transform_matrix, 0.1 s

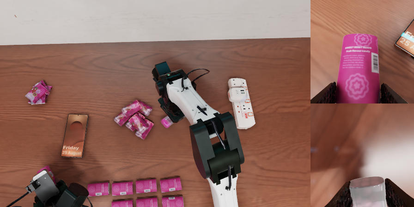R 406 -132 44, 1 -13 -99, -84 -54 7, 35. L 170 279 61, 63 43 -65, 56 -83 -1, 42. Camera 53 -43 920, 42 -2 -91, -3 -100 0
right matrix: 0.546 -0.838 0.005 0.406 -0.830 -0.542 -0.131 -0.132 0.112 0.067 -0.991 0.044; gripper: 0.035
left matrix: 0.540 0.557 0.631 0.170 0.355 -0.831 0.429 0.279 0.763 -0.007 -0.646 0.061; gripper: 0.042

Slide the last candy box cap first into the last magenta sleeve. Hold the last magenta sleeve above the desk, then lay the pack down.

right matrix: 0.585 -0.810 0.044 0.365 -0.804 -0.586 -0.103 -0.109 0.109 0.024 -0.994 0.062; gripper: 0.030
left matrix: 0.642 0.102 0.760 0.179 0.068 -0.995 0.076 0.200 0.764 0.003 -0.645 0.070; gripper: 0.036
